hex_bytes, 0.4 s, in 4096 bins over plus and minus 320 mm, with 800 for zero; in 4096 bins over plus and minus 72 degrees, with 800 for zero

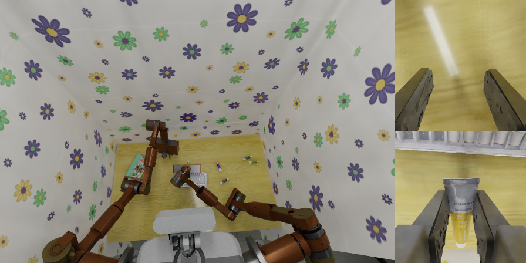R -67 1181 343, -1 95 31, -100 -1 -1, 13. L -202 1176 414, -4 96 -28, -98 1 19, 31. Camera 1255, -1 89 45, 100 1 0

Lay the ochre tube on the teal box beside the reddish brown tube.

800800800800800800ED97F85B47AA83081172FA14
